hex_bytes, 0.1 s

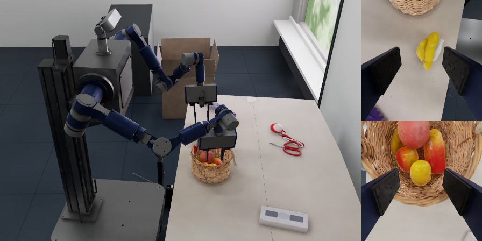R 148 1156 1403, -3 97 25, 99 0 10, 58. L 104 1138 1675, 5 95 -31, -100 3 -4, 55. Camera 1290, 0 56 83, 100 0 0

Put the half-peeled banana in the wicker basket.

7EE7F27B780B7FA80055B78982780C7FE80387974E
